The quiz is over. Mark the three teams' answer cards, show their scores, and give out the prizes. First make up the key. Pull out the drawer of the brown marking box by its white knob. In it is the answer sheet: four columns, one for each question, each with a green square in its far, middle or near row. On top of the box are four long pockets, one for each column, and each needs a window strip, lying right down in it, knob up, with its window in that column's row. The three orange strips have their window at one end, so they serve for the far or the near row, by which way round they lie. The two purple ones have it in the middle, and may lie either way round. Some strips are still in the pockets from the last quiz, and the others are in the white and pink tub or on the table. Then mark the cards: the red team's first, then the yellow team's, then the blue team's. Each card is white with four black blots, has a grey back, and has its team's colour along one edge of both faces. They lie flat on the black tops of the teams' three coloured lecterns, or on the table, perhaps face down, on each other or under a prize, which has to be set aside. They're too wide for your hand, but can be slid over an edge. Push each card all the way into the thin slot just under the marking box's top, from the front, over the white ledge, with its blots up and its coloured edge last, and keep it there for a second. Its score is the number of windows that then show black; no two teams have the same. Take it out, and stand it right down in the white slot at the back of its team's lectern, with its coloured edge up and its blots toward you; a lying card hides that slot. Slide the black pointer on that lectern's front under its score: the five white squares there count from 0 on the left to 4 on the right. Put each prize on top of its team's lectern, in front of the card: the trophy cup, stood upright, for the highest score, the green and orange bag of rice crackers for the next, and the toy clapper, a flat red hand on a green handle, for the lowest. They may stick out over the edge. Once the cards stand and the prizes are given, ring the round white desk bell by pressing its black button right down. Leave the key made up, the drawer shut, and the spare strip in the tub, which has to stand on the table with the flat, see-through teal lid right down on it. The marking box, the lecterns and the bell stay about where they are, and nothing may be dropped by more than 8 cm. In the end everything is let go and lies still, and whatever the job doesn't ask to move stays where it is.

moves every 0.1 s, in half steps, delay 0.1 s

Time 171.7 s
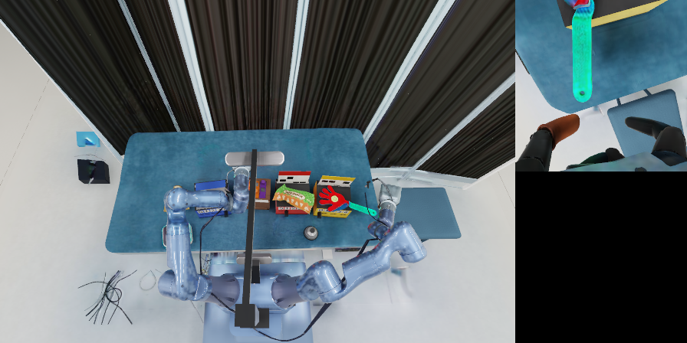C563 R634796363500600501533499594045e603698291 L479775388519598492498509600054e435698326

L385558516511492531495
L393574497506494525493
L398580483505494517495
L404586470503494510494
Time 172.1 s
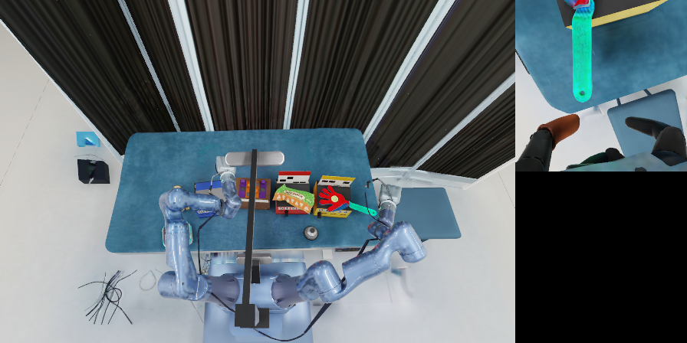C563 R634796363500600501533499594045e603698291 L457788389503600499491501600044e430705327

L409590461499494507500
L411592455499494504500
L411592455499494502500
L447556471
